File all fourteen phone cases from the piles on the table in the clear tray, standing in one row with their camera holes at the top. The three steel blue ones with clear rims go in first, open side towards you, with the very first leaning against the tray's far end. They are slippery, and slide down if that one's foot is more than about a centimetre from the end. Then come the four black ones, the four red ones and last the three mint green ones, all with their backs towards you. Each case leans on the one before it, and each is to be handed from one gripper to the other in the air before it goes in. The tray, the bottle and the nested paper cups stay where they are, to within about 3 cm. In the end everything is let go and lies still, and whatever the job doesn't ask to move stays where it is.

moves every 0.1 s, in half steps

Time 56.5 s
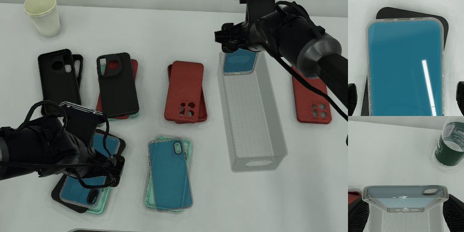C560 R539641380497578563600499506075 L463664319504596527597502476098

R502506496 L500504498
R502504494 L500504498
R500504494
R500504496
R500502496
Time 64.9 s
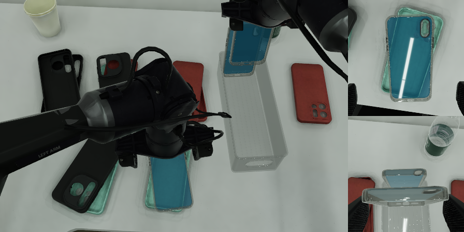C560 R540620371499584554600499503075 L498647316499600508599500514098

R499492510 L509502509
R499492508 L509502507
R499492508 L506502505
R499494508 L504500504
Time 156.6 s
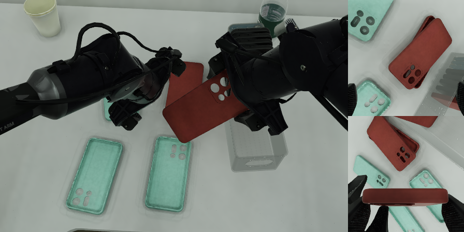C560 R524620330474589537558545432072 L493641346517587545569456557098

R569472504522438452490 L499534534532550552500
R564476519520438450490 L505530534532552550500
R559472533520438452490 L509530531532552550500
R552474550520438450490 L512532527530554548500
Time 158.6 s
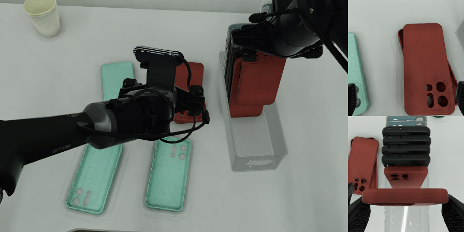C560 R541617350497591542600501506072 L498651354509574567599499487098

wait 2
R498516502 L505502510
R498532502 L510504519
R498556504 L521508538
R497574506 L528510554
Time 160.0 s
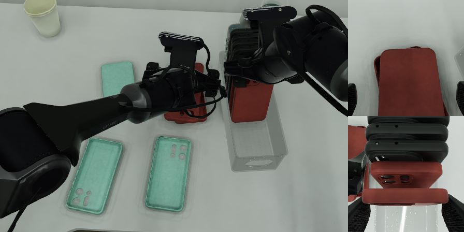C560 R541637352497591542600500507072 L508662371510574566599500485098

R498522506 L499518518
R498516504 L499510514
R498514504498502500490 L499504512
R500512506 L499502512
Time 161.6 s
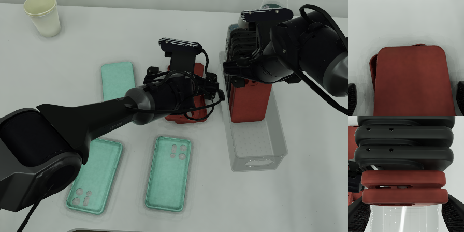C560 R541640354497591541600500507072 L508668374509574567599500486098

L502494504
L502494502
hold
hold
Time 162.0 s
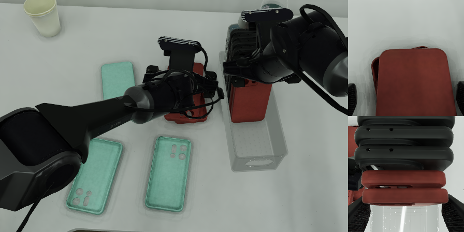C560 R541640354497591541600500507072 L507668375509574567599499487098

hold
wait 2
R498500500500502500529 L500498500500500500464
R500500500498502500529 L500498500500500500464
R502500500500500500519 L500498500500500500477
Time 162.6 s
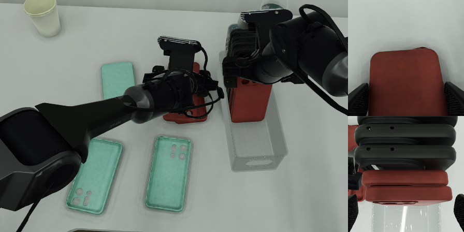C560 R541641354497592540600501507098 L507667375510574567599499487073

L500500500500500500490
L500500500500500500490
L500500500500500500490
hold
R502490496 L500482500
R502482494 L500464500
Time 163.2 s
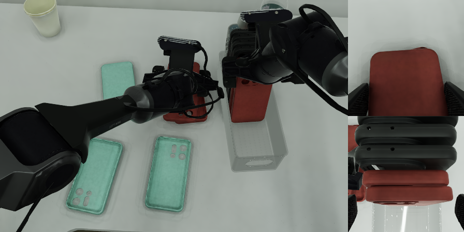C560 R541641354496592540600501507099 L508667375510574567599499487072

R503466486 L492442495501510512490
R502452480 L485426489504520524490
R504436474 L474432480505532540490
R502426472 L467448471504540550490
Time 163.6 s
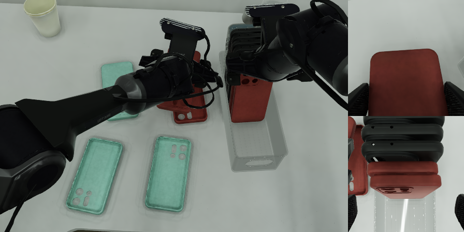C560 R542635351497592539600501506099 L507656375510573568597507478072

R492416481504498500500 L465468463503546556490
R481414490508496499500 L465476461501550560490
R470414500512492501500 L465476459501550560490
R464414507516492501500 L465474461503552560490
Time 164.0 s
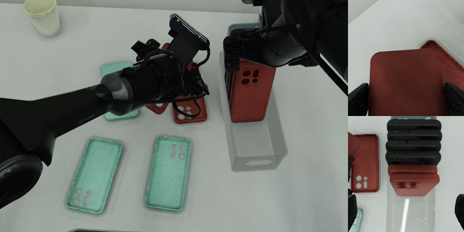C560 R538621350495590543600501509099 L500649369506574567578539451072

R463416513518490501500 L469478460503550560490
R459416515520490500500 L473480460503552560490
R457416516520490500500 L479484460501552562490
R455418514520490500500 L485486461501552562490
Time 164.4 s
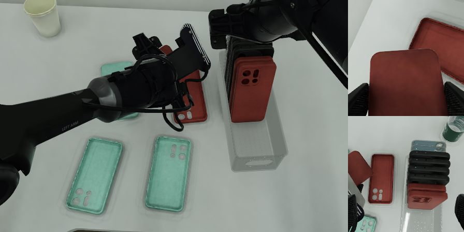C560 R531607353491584553599501514099 L497645364502574567546559433072

R453422512520490500500 L491488461501552562490
R451430512518490501500 L493490460501552562490
R448436506516490499500 L497492462501552562490
R444440501516490499500 L499492462501552562490
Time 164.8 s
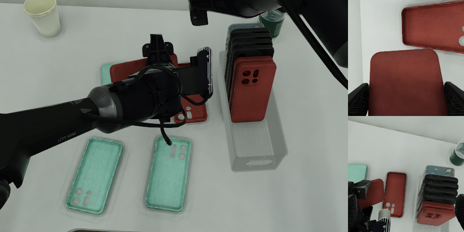C560 R522595355486578561598501521099 L497643358498574567504567426072

R437452489514490499500 L503492462499552562490
R432464479512490497500 L505492461499552562490
R433496469503492494500 L509494461499550562490
R439522461497494490500 L511494461499550560490
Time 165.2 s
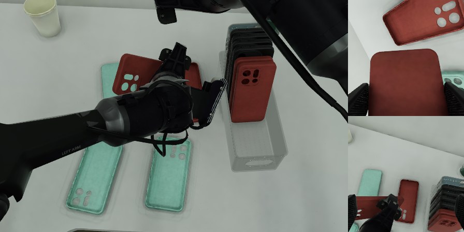C560 R510589351483574565596498527099 L499642353495573568461561431072

R450546458491496487500 L513492461499550562490
R462564455489498483500 L515492461499550562490
R472576456486498481500 L517490460499550562490
R476580456488500481500 L519492460499550562490
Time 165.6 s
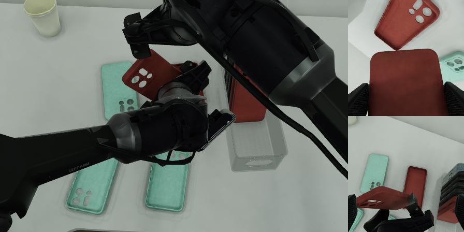C560 R503598343487579560595492530099 L502640346491572569427543447072

R487576467491500485500 L517496464499546558490
R494574476493502487500 L515500467498542554490
R499562490495502492500 L512502473500532544490
R504550500 L508502479499524536490
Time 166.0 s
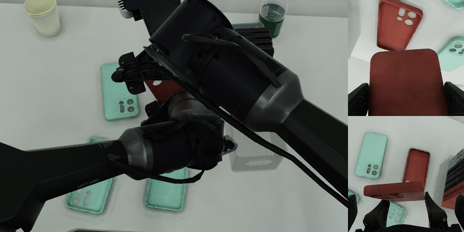C560 R502610338493583556594487531099 L506639341490570571409522465072

R504540504 L503504488500514524490
R504534506 L499506492501506516490
R504524504 L496506494501502510490
R504518504 L496506496501500508490
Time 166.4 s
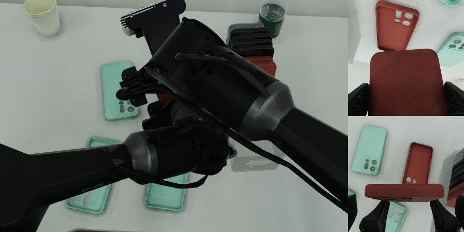C560 R502617338494583555594487531099 L506639341489569571406517469072

R504508506 L496506496500500506490
R504498506 L496506496500500506490
R504494506 L498506496
R506494503 L498504498
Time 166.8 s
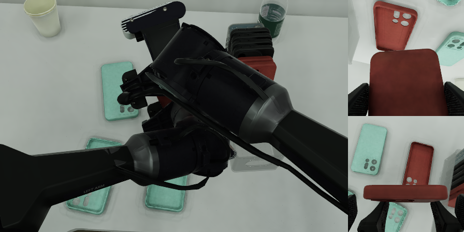C560 R502618338493583555594487531099 L506640340487569571406515469072

R506494503 L498504498
R506494503
R504494504
R504496504
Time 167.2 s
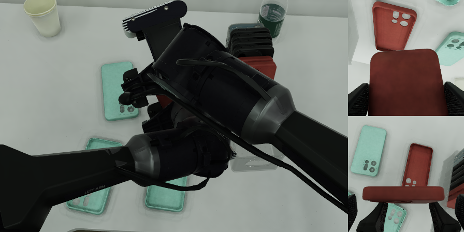C560 R502617338493583556594487531099 L506640340487569572406515469072

R502498502
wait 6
R500500500500500496500
R498500500
R498500500500500494500
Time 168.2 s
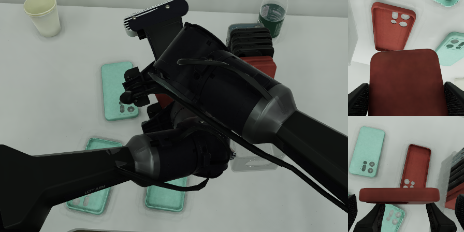C560 R503617339494582557594486530099 L506640340487569571406514469072

R494500500499500492500
R494502500499500492500
R494506498499500492500
R492506499499500492500
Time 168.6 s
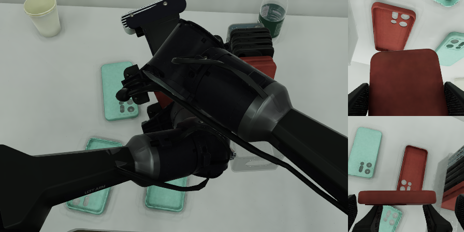C560 R503616339497582557594483530099 L506640340487569571406514469072

R492506499499500492500
R494506498500500494500
R496508498
R496508498
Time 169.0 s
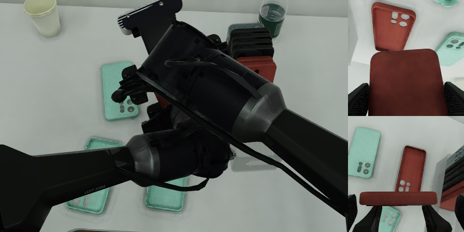C560 R502616339498582558594481530099 L506640340487569571406514469072

R494508498
R496506498
hold
hold
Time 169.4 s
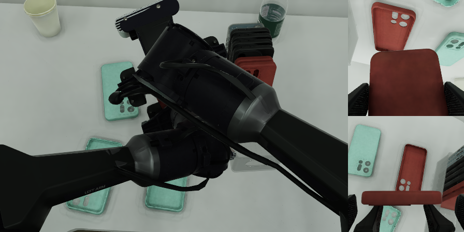C560 R502617339499582557593480530099 L506640340487569571406514469072

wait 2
R496500498
R494500497
R496500496
hold
R500500500500500500464
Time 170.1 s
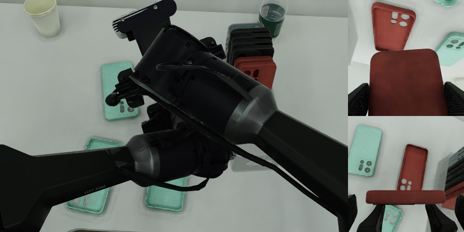C560 R501617338499582557593480530093 L506640340487569571406514469072

R500500500500500500464
R500500500500500500478
R500500500500500500492
R500500500500500500492
R500500500500500500492
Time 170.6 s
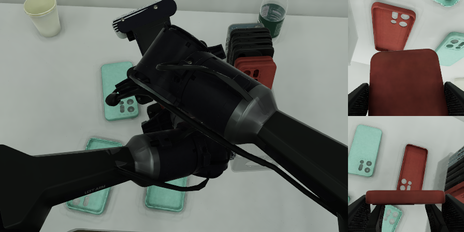C560 R501617339499582557593480530072 L506640340487569571406514469072

L502500500500500500527
L502500500500500500527
L509504483500500500518
L516508469
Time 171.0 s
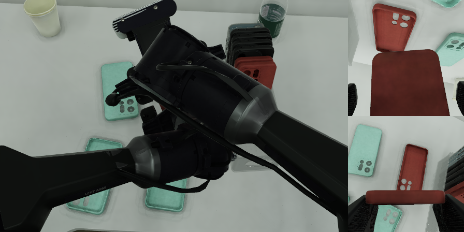C560 R501617339499582557593480530072 L507640339488569572406514470098

L525518438
L531528415500496498500
R504496502 L511524419503482484500
R508492501500502502490 L490514433505468467500
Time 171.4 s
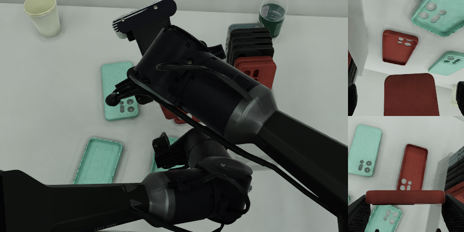C560 R501617339499582557593480530072 L511643326489569572407518468098

R512488501 L468500456508456453500
R516482501500502504490 L458484473512450445500
R524474500500502506490 L453478484513448441500
R532466501501504508490 L453480486513450439500
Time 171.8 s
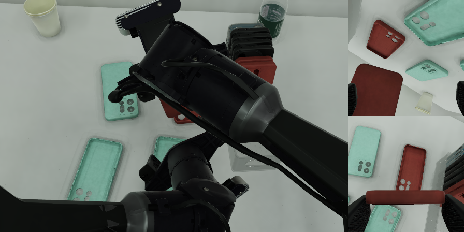C560 R503615339499582558594481529072 L504642321488567573427544447098

R540464501499504508490 L455484490511452437500
R546466498498504506490 L457486489509452435500
R550468498497504506490 L464490497509452433500
R554468498497504506490 L468494503509452433500
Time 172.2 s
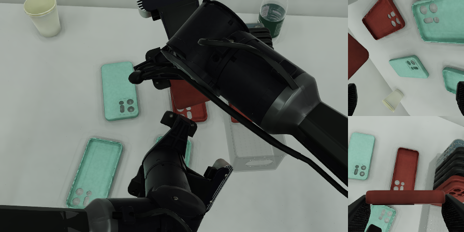C560 R508609339497582558595485526072 L497640320490566574457564436098

R558472497497506506490 L477500512507450433500
R560474497497506506490 L483502517507450433500
R562482499495506506490 L490506525505450433500
R562486501493506509490 L496508530505450433500
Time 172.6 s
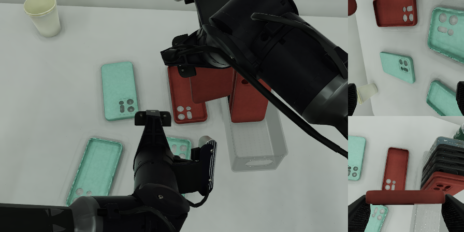C560 R517605340497582557597489522072 L494641321493566575499575434098

R562496503493506507490 L503510534505450433500
R560502503493508507490 L507512538505450433500
R559510505491508507490 L510518543503450434500
R557516507491508507490 L514520547503452434500
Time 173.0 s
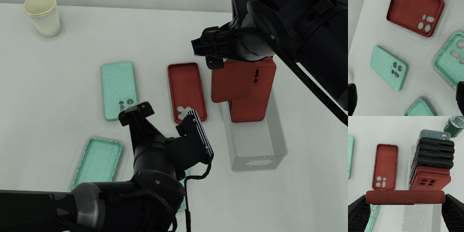C560 R526605342497585553598493517072 L494643327496566575542569442098

R553520510491508507490 L520520553503452434500
R549524510490508505490 L525522556501452434500
R541524511492506505490 L525524560500450432500
R535528511492506505490 L523526562500450432500
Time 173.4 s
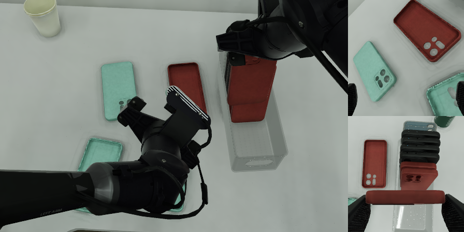C560 R536609343498588548599497511072 L497647336499566575580545461098

R529530510492504505490 L523528566501450434500
R525530512492504505490 L524530570499452434500
R519528510494504504490 L520528569499456438500
R517526509496502504490 L517528567499458442500
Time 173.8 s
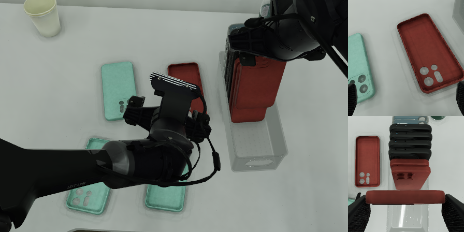C560 R540612345498589545600499507072 L500653346501566575598515485098

R513522507496502502490 L512522553500468454500
R511520507 L510516543499474466500
R506514505 L506508528500486478500
R504510504 L505502516499492488500
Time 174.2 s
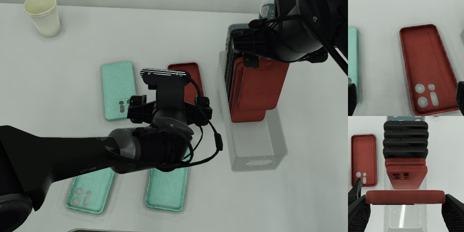C560 R541614345499590544600499506072 L501656352502566575600499498098

R500508504 L503500510499496492500
R500508502 L501498508
R500508502 L501500508
R500506502 L501500508
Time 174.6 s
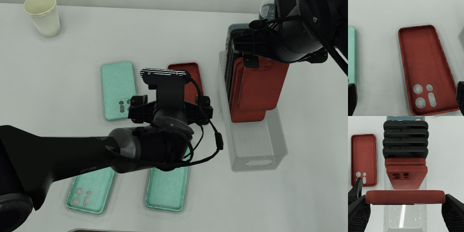C560 R541614345498590544600499506072 L501656352503566575600498498098

R500504502 L500500506
hold
hold
hold
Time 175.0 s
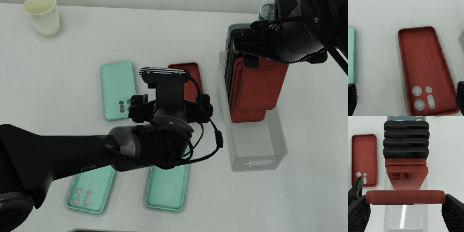C560 R541615346497590544600500507072 L501656353503566575600496499098

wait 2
R500518502 L505502508
R500532504498502500490 L509504517
R501554508 L515510535
R499568510496502498490 L520516547
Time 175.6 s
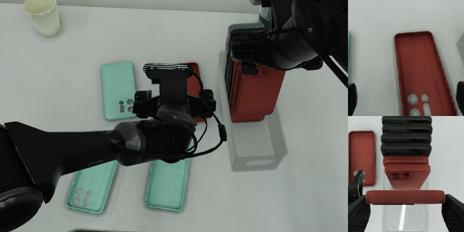C560 R541621346498591542600499507072 L503656357504565576600495500098

R499570512 L521522558
R501566512 L521526562500500504500
R503540510 L514520543
R503532510500502500490 L509522537
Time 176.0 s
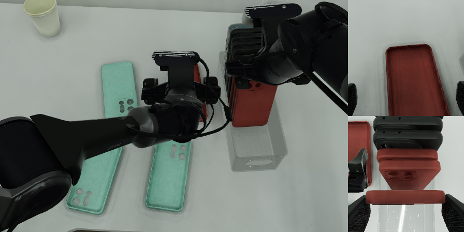C560 R541631347498591541600499507072 L506660366503565576600496500098

R503528512 L507522534
R503524510 L506522530
R501522510 L504524522
R501518510 L501524516
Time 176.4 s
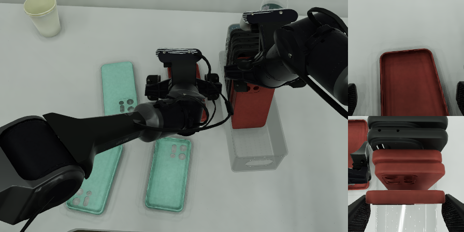C560 R541636348498591540600499507072 L507664371502565576600496501098

R503516510 L501522512
R502510506 L500514506
R502508506498502498490 L502510506
R503506508 L502508506
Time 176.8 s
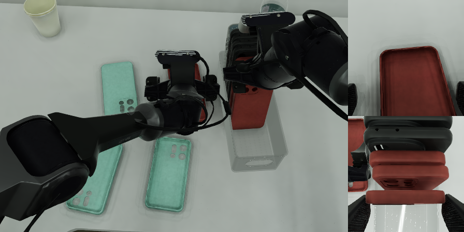C560 R541638349498592540600499507072 L507668372502566575600497501098

R503504510496502498490 L503510508
R503500510 L503512508
R503502510 L503512508
R503502508 L502506506
